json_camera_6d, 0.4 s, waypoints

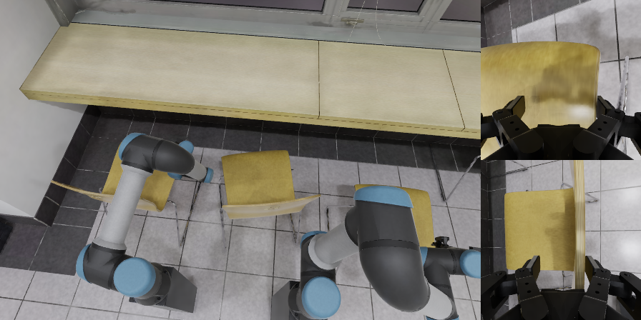R 734 354 1093, 24 21 95, -12 98 -18, 56. L -390 -4 1713, -42 20 89, 86 39 32, 85. Camera 1213, 0 -49 -87
{"right": {"position": [0.734, 0.354, 1.093], "rotation": [0.964, 0.067, -0.256, -0.116, 0.976, -0.183], "gripper": 0.056}, "left": {"position": [-0.390, -0.004, 1.713], "rotation": [0.283, -0.897, 0.338, 0.864, 0.392, 0.316], "gripper": 0.085}}

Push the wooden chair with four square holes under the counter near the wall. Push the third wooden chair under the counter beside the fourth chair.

{"right": {"position": [0.748, 0.323, 1.110], "rotation": [0.968, 0.047, -0.246, -0.094, 0.979, -0.182], "gripper": 0.056}, "left": {"position": [-0.422, -0.018, 1.721], "rotation": [0.283, -0.899, 0.334, 0.865, 0.390, 0.316], "gripper": 0.085}}
